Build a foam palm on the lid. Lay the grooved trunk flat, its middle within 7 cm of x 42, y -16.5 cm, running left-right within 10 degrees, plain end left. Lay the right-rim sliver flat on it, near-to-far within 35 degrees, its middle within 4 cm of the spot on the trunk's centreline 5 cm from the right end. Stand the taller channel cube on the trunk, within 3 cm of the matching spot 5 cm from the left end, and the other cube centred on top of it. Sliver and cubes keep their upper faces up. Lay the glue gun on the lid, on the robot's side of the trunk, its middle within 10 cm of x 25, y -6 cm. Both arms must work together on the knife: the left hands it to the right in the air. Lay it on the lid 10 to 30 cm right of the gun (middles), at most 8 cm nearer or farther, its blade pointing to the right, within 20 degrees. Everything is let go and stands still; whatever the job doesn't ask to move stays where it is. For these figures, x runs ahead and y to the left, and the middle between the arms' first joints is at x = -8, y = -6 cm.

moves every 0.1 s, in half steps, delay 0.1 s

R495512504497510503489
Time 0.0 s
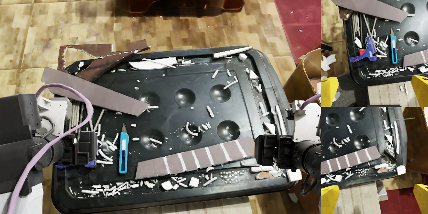C563 R568649301502588547600500496095 L447651305503589545600497499095

R494526508494518505488
R489546515489532509493
R487556522488542510500
R488562526489550512500
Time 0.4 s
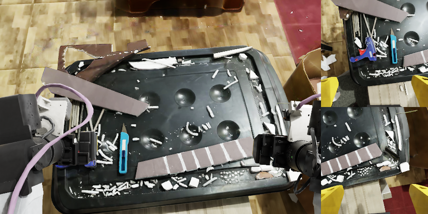C563 R566654302503591542599502488084 L447651305503589545600497499095

R491562529489554512500
R492560528489558512500
R491558529491558511500
R491560526491558511500
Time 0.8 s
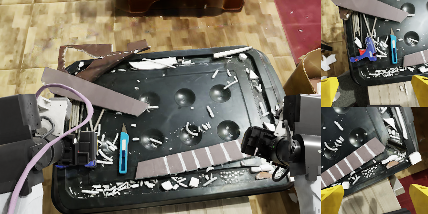C563 R563666306506595532593506463084 L447651305503589545600497499095

R491560526491558511500
R491560526488558510500
R488562526488558510500
R487564522488556510500
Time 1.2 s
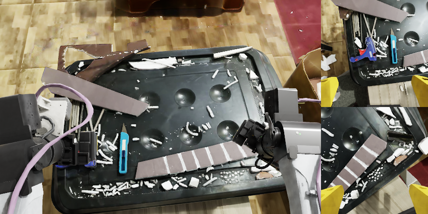C563 R561676309508597523579508440084 L447651305503589545600497499095

R487564519488556510500
R487560519487556509500
R484558521485556510500
R481558521485554510500
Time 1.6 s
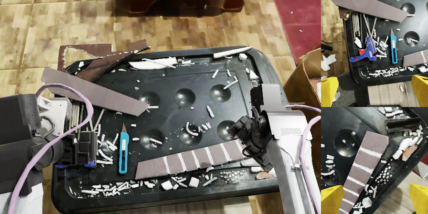C563 R559684312507599514563506423084 L447651305503589545600497499095

R481554521486552512500
R483534517492540509500
R481526518496534508500
R481520518496530508500
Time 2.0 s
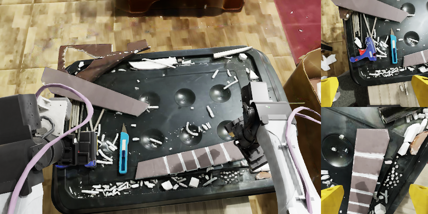C563 R557694314505600505544502410084 L447651305503589545600497499095

R481520518495526507500
R482520516495522507500
R483514511497520505500
R487506509498514504500
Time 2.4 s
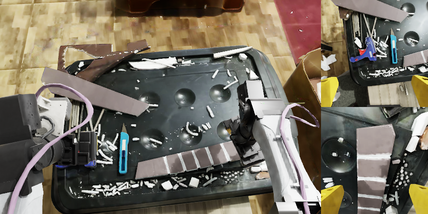C563 R556698317503600503533502406084 L447651305503589545600497499095

R488506508495512504500
R488508510495512504500
R487512509494512505500
R485512507494514505500
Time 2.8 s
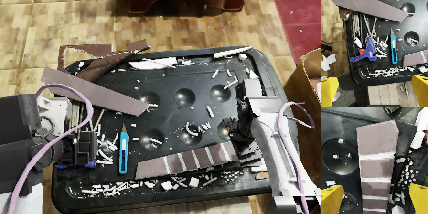C563 R555699318502600502527501404084 L447651305503589545600497499095

R488506505495510504500
R490502503497506503500
R491498502
R491496502
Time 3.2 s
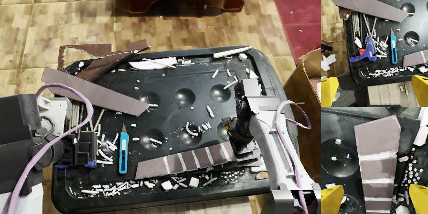C563 R554701319500600500522500403083 L447651305503589545600497499095

R493496501
R493496501
R493498501
R494498500
R494498500
R494498500
R494498500
R494498500
R494498500
R496500495
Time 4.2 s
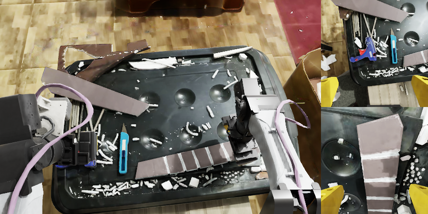C563 R553701320500600501522501402083 L447651305503589545600497499095

R498500494
R499500493
R500500494
R499500496
R499500496
R499500496
R499500496
R499500496
R499500496
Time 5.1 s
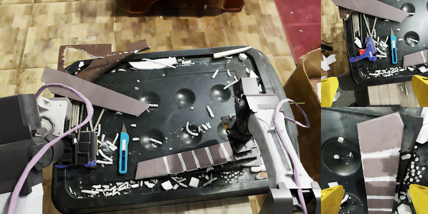C563 R553701320500600500522500402083 L447651305503589545600497499095

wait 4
R500506497
R502512496
R502514496
R500520494
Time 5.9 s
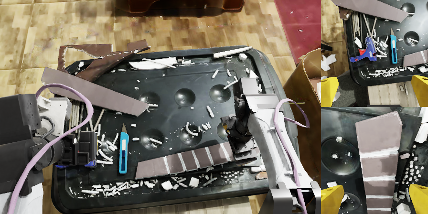C563 R553701319500600500522500402083 L447651305503589545600497499095

R501524492
R501524492
R502524493
R502522496
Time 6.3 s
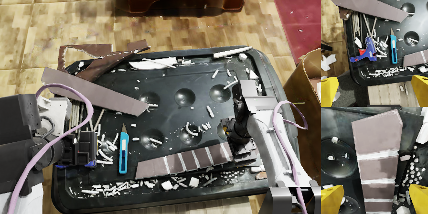C563 R553703318500600499522499402083 L447651305503589545600497499095

R502520496
R502522496
R502524496
R502524496
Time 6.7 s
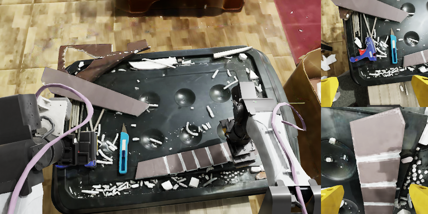C563 R553705318500600499522500402083 L447651305503589545600497499095

R502524496
R502526496
R500526494
R500528494
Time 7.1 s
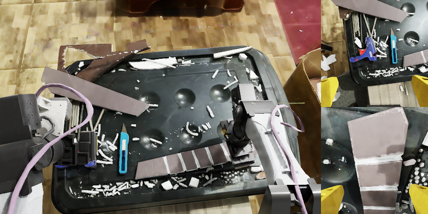C563 R553707318500600500522500402083 L447651305503589545600497499095

R502530496
R502526496
R502528496
R502528496
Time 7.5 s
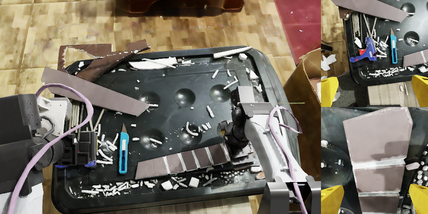C563 R553709318500600500522500402083 L447651305503589545600497499095

R500526494
R502528493
R500528494
R500526494
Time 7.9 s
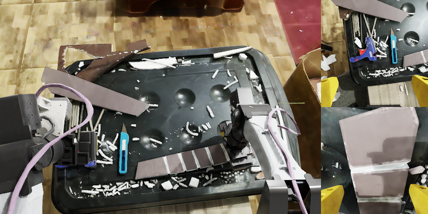C563 R553712318500600500522500402083 L447651305503589545600497499095

R502526496
R502528496
R502526493
R500500500
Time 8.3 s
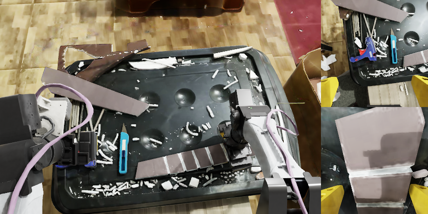C563 R553713319500600500522500402083 L447651305503589545600497499095

R500500500500500500500
hold
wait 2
R500500503503500500495
R500500503503500500495
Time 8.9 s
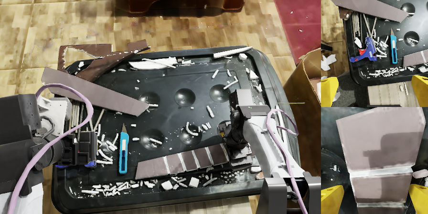C563 R553713319500600500522500402082 L447651305503589545600497499095

R501502502502500499491
R501502502500500500491
R501502502500500500491
R501500502500500500491
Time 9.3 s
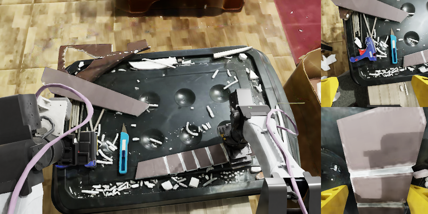C563 R553713319500600500522500402071 L447651305503589545600497499095

R501500502502500499491
R501502502502500499491
R501500502503500500491
R501502502500500500491
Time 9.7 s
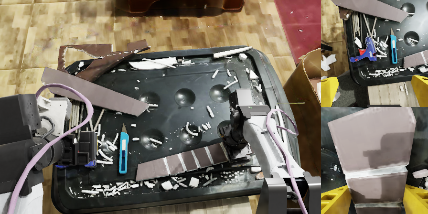C563 R553713319500600500522500402061 L447651305503589545600497499095

R501502502500500500495
R501502502500500500495
R501482502502500499495 L507516502500500500495
R501462502502500499506 L513530502503498500495
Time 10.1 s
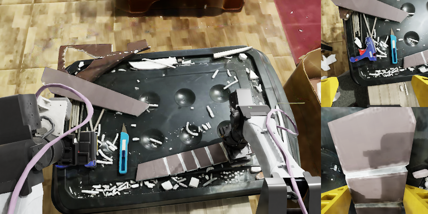C563 R553713319500600500522500402061 L447652305503589545600497499094

R501434507503504500500 L521550503504498502491
R502414509506508500500 L525556508510496502491
R504410507508510501500 L523548515513494502491
R508428525508512501500 L522550520515492503491
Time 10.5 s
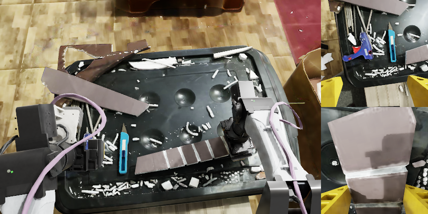C563 R553705322500600502520502402061 L452662304504591542600496498082

R515444545508514501500 L522552526518490503491
R519458568510516502500 L524558525518490503491
R516484550504512502500 L514534522515490503491
R520504546500514500500 L512530527517490501491
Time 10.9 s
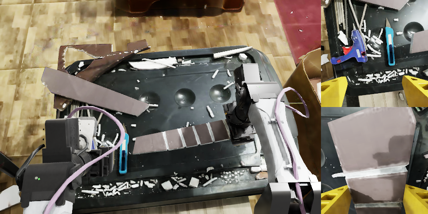C563 R553695333499599511515511402061 L457675304503590544600497499068

R523506552500514500500 L516534528518490503491
R525500576506516500500 L524554522515492503491
R524500559506512500500 L517538517514492501491
R525502557506512500500 L517534523517490501491
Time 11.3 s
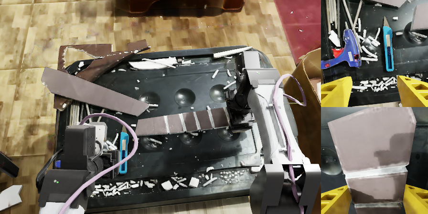C563 R554696342499599512510512401061 L460683305502588547600498499056

R525502560504514502500 L519536526520490502491
R526504577507514502500 L526548525517490501491
R524506556504512502500 L518536521514490501494
R522514539501512502500 L516526525516490500500
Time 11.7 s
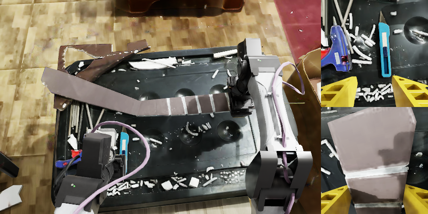C563 R557697354500598517505517402061 L464693306501587549600499500044

R519516528500512500500 L515524527514490501500
R520516533501510502500 L517530523511492501500
R520516533503510500500 L514530520510492502500
R521514524500508500500 L511522517510492502500
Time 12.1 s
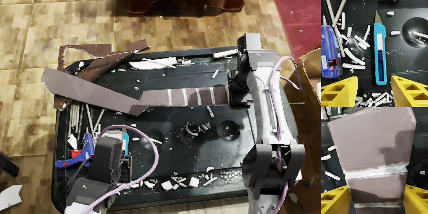C563 R558699361500598519501519402061 L468699308500585553600499502043

R519510513500508500500 L506510516508492501500
R518510509500506500500 L504506515507492502500
R518512506499506498500 L503508513506494500500
R519516510 L505512509504494502500
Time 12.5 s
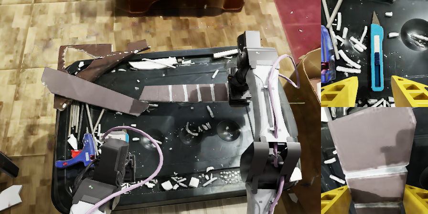C563 R558700363500598519499519402061 L469700309499583555600499503043

R519520513502506499500 L504516507503494503500
R520520512502506499500 L505514506503494503500
R519516510502506499500 L504510507504496502500
R519514507 L500506506
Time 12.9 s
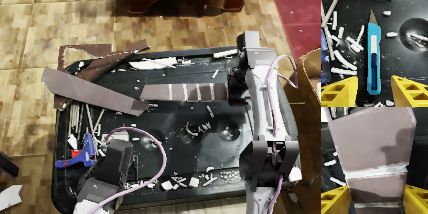C563 R558702364500598520498520402061 L471702309499583556600499504043

R518514506 L497504505
R518510506 L497502505
R518508506 L495502504
R518508506 L497502503
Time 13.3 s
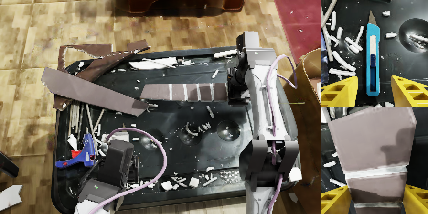C563 R558703364500598519498519402061 L471703310499583556600499504043

R518506506 L497502503
R518506506 L496502501
R518506506 L496502501
R518506506 L496502501
R518506506 L497502503
R518506506 L496502501
R518506506 L497502503
R514506504
R512504505
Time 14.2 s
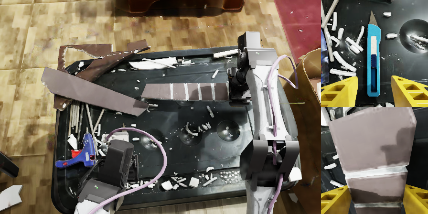C563 R559703365500598519497519402061 L471703310498582557600499504043

R511504504
R511504504
R511504504
R511502504
R511504504
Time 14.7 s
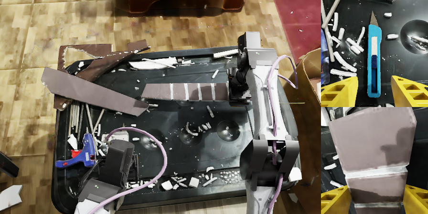C563 R559703365500598519497519402061 L471703310497582557600500505043

R511502504
R511502504
R511504504
R511502504
R511502504
R511502504
R511502504 L500506497
R511502504 L498512494
R511502504 L498512494
R511502504 L497510497500502500500
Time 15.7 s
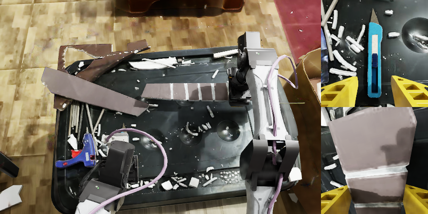C563 R559703365500598519497519402061 L470704309497583556600500505043

R510502502 L498508501
R511502501 L498506501
R513508502499504498500 L500508500502504499500
R513514502497506500500 L501510502
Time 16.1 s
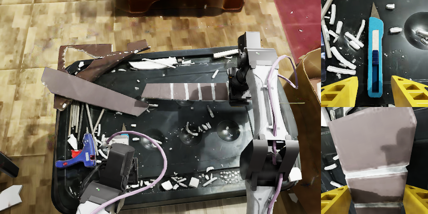C563 R559703365500598519497519402061 L470706308497583556600500505043

R513516502497506500500 L501508502
R512518498497506500500 L503510503
R510516497497506500500 L503512503
R510514497 L503510503
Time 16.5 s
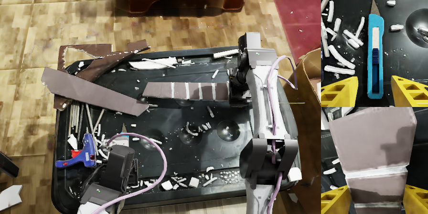C563 R560705366500598519494519402061 L470708308497582556600500505043

R509516498 L503512503
R509518498496502498500 L504510505
R507516496 L504510505
R509516498 L503512503
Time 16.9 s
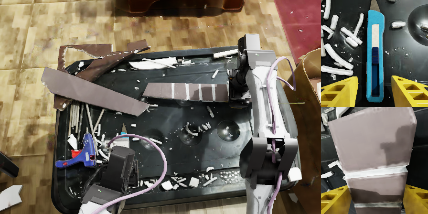C563 R560707366500598518493518402061 L470711308497583556600500505043

R507518496 L503512503
R507516496 L503508503
R507520496496502498500 L503504503
R509514498 L504498505
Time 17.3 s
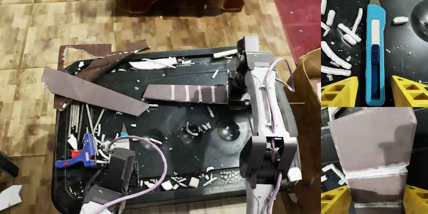C563 R560710365500599516493516402061 L470713308497583556600500505043

R507512499 L504498505
R507512499
R509510498
R507508496
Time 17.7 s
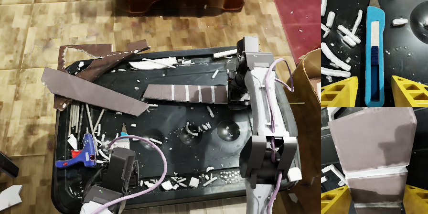C563 R560710366500599517493517402061 L470713308497582557600500505043

R507508496
R509508495
R507508496
R507508496
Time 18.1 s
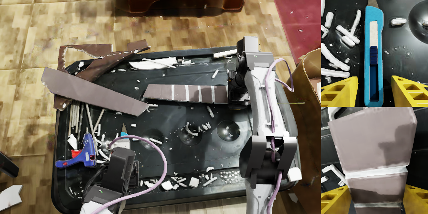C563 R560710366500599517493517402061 L470713308498582557600500504043

R507508496
R507508496
R507508496
R509508495
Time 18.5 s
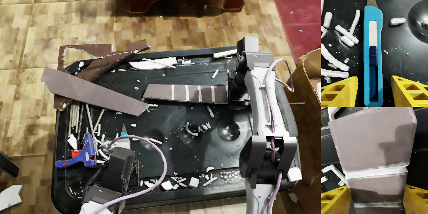C563 R560710366500599517493517402061 L471713308499582557600500503043

R509508495
R509508495
R507508496
R507508496
R507508496
R509508495
R509508495
R507508496
R507508496
R506508495
R506508495
R506508495
R507506496
R507506496
R506504498
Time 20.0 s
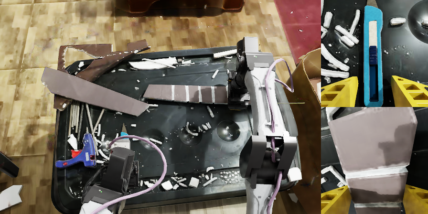C563 R560711365500599517493516402061 L471713308499582557600500503043

R506506498
R506504498497500500528 L498498501500500500494
R506504498497500500528 L498498501500500500494
R506504498497500500516 L500498500500500500489
R506500498 L501498502500500500489
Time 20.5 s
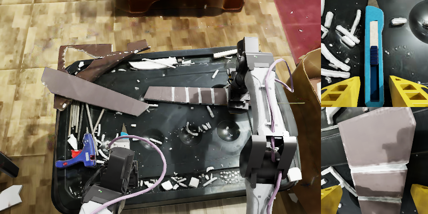C563 R560711366500599516493516402088 L470713308498582557600500504036

R504498499 L501498502500500500489
R504496499 L501498502500500500489
R503496500 L501498502500500500489
R503496500 L501498502500500500489
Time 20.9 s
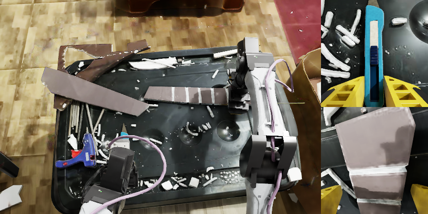C563 R561712366500599516493516402088 L470713308498583556600500504023

R503496500 L501498502500500500494
L500498500500500500494
R502480499502500499500 L502478499500500500494
R502462499504500499500 L502460499500500500504
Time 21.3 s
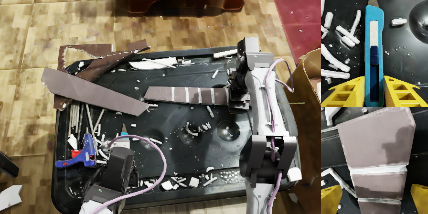C563 R561711366500599516493516402088 L470713309498583556600500504023

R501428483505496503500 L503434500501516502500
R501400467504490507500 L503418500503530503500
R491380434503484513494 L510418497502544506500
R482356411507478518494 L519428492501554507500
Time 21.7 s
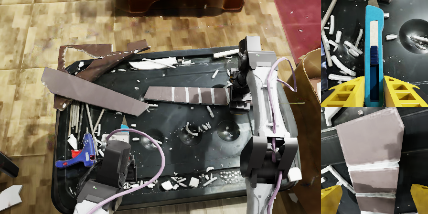C563 R561707363498599514494514401086 L470700312502580560600500496023

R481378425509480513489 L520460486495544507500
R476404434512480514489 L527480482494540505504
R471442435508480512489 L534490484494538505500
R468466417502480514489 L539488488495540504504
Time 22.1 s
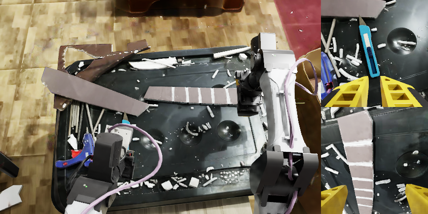C563 R559692351491598515499515401072 L473694312510580559598503479014

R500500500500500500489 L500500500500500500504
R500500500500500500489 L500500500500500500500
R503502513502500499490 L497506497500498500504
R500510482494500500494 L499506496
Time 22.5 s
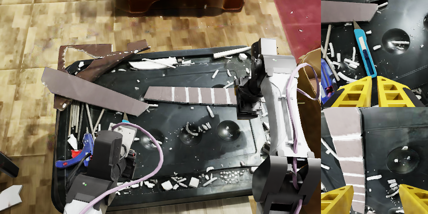C563 R558693347489599513501513401054 L474692313513580559596503473005

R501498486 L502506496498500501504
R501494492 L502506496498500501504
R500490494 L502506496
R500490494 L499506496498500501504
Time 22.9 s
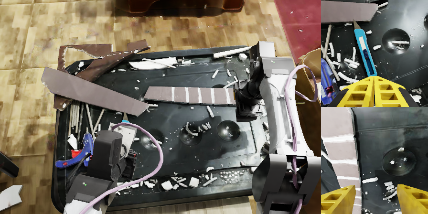C563 R558694346488599511501511401053 L474692313513580559596504474000

R500488494 L499506496
R500488494 L500504497
R500490494 L500502500
R500490494 L500500500
R500490494
R500490494
R500490494
